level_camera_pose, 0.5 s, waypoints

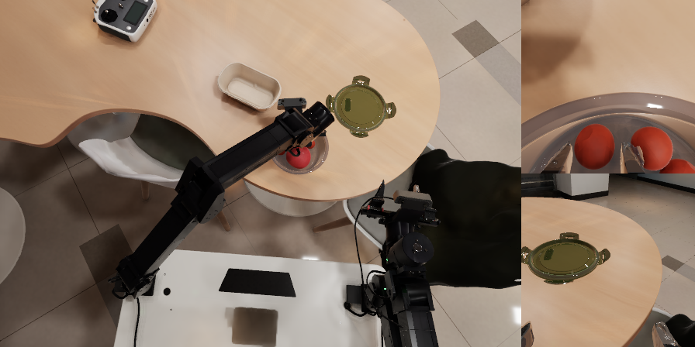R 345 772 209, 19 20 96, 98 -3 -18, 75. L 98 880 393, -1 92 40, 100 -1 4, 31. Camera 915, 1 95 30, 100 -2 0
R586693302519520596598497482075 L525720348499592540600499504031

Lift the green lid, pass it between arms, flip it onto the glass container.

R587698335522570568588517455025 L513695335545575548587450495050
